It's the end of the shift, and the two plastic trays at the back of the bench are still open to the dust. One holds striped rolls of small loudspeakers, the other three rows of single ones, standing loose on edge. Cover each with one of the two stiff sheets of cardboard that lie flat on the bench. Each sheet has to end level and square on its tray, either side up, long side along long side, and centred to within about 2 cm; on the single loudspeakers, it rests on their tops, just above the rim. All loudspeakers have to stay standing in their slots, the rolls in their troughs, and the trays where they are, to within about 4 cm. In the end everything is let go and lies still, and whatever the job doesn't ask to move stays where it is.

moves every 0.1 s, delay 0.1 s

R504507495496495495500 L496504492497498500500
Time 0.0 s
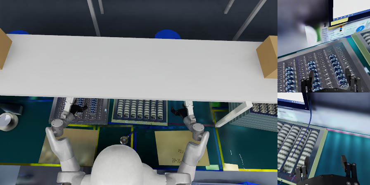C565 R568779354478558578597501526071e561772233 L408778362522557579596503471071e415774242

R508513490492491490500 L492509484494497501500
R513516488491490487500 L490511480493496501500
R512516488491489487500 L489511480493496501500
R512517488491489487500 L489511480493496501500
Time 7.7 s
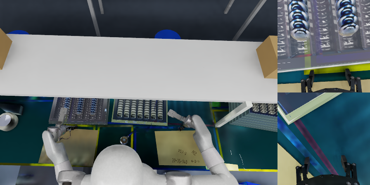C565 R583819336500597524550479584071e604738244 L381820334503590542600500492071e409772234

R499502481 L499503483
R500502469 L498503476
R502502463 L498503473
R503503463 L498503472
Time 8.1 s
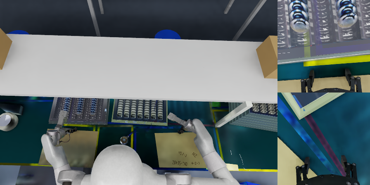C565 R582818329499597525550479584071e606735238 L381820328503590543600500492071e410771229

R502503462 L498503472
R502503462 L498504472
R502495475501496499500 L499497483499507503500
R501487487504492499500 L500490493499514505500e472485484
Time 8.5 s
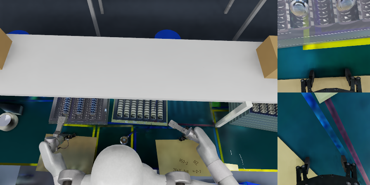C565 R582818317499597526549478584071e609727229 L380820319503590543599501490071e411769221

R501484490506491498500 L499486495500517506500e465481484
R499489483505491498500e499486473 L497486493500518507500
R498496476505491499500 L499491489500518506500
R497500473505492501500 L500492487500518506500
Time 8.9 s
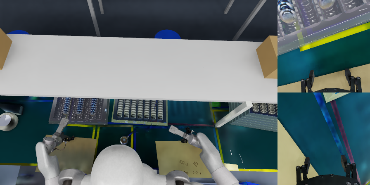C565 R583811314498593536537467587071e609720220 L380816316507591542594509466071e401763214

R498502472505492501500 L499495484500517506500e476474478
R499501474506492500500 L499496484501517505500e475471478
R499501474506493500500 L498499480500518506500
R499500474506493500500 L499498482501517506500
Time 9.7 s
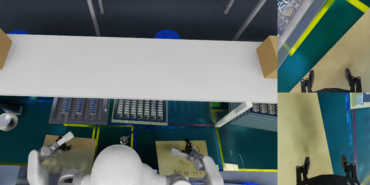C565 R580810295486584552514449585070e594716190 L381813304515589543562525426071e391746199

R502499476508495500495 L500498481506516504500
R501500474507494500500e467500473 L499499482506515504500
R502500473507494500500e462506473 L498499481506515505495
R502497477509495501500 L499498481507515505495
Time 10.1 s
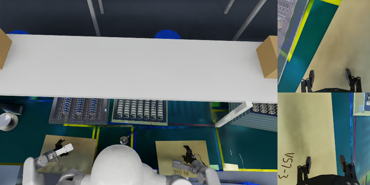C565 R579810285480577560505439579065e582715179 L381812297520586547541537416070e392739192

R502497476509495500500 L500499481508515505495
R502499473508495500500e465507484 L499499481508515505500
R501499473508495501494e460515485 L499499480508514505500
R503497477510497501494 L499498480508514505500
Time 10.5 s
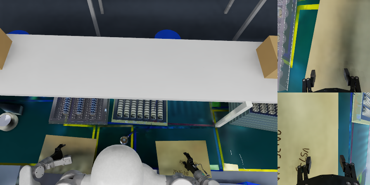C565 R578809275472569567497429571064e570716172 L382811289526581553517550415065e395734187

R503497476510497500494 L500498480508513505500
R502498474509497500500e473510494 L499498480509513506500
R501498472509497501500e476510496 L500498480510513506494
R502497475511498501500 L499497480511512506494
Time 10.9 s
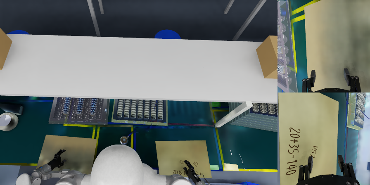C565 R578807264467558575493420559058e559719169 L382811281531576557494561421064e400733183

R502498473511498501495 L499496481511511506495
R500499471510499502495 L499496482512511506500e522511497
R500500471508500503495 L499495478513506503495e513493492
R500501473507500503500 L501494468513502500495
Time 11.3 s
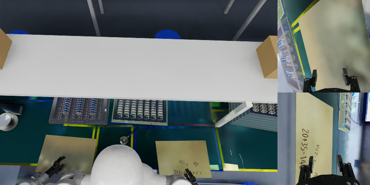C565 R578806253464544582494411545053e556719169 L382810273535569564476572435057e410736180

R500501479505500503500 L501497467509501499500
R500507482504500502500 L501497466509497497495e494465487
R500511483505500502500 L501499464509494495500e491462488
R500512485504500502500e505514505 L503502462506496495500
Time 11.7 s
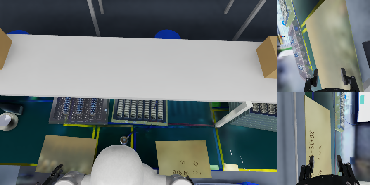C565 R577807243463535586498407537051e559719169 L382807261535555575479583448051e411728176

R501519494e504517506 L502513473508494495500
R502522501 L501520482509493496500
R501520504501501500500 L502521489507493496500
R501511504 L501512496504496498500
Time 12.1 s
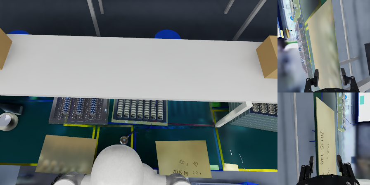C565 R577814240463533587500406535051e560725171 L382812250531544584489590457050e411726176

R500507504 L500511500504497499500
R500507502 L499511503505497499500
R501507502e509502504 L500511504504497498500
R501506503e510501504 L500509504503497499500
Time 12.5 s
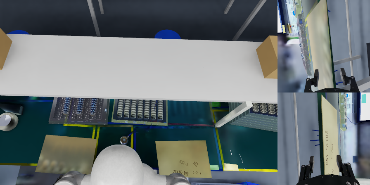C565 R577818240464532588500406534051e561728173 L382817249528538588494592462050e411731178

R500505502 L500507503502498500500
R501504502 L501506503503498499500e494503504
R502504503 L500505503503499499500e492503504
R501503503 L501506502502500499500
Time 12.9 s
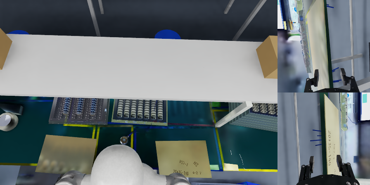C565 R577820241464532587500406535051e563729174 L382820250525535590496594465050e410734179

R501503503 L500506503502498500500
R501502502 L500504502
R501501502e506498501 L500501502
Re506497501
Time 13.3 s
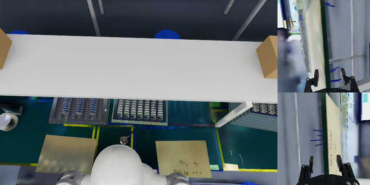C565 R577821241464532588500406534051e563730174 L382822250523533591497594466050e410736180

L500499502
hold
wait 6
R500500513 L500499512500501499500
R499500525500501500500 L500498523500502499500
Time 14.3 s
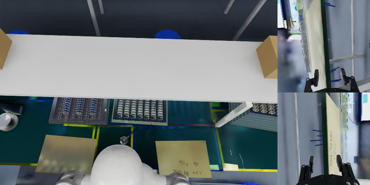C565 R577821242463533587499406535051e565730175 L382822251524533591497594466050e410736181

R499495530502501500494 L499493526502502500493
R498494526503501500494 L499491523502502500493
R499496516 L499494513
R499491507503500501484e504497500 L499491505503500500485
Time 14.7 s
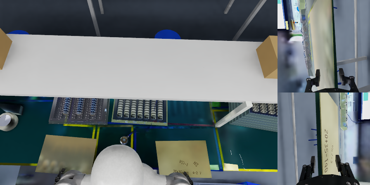C565 R577820252465532588499406533046e564731175 L382820260526532591497595468044e409738181

R499486503505500501485e505493499 L500487501505500499485
R498484501505500500476 L500484500505500499476e493491497
R498484501505500500483 L500485499505500500483e493490497
R499483500506500500475 L501485498505501500476
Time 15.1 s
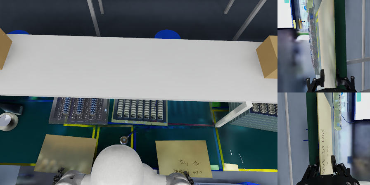C565 R577815253465526590500404527022e565730175 L382814262526525593498597475020e408736181

R500484500506500500483 L501485499504501499484
R500491500503500500494 L500492499502500500494
R499498499 L500499498
hold
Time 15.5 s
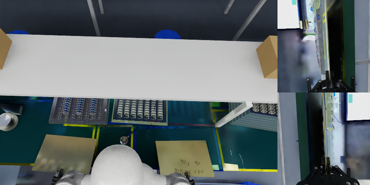C565 R577810254465520591499402521002e565728174 L382810262527520594498598480002e407734180

hold
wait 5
R500487514 L501489511
R500473529 L502478521
R499465535 L502473526
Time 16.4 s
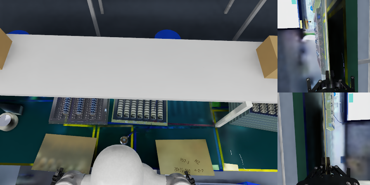C565 R577807258465521591499402522002e564727173 L382807264526520594498598479002e408733180

R498465534 L503474525
R494471532 L503476523
R490477529 L502479520
R490481526 L502483518
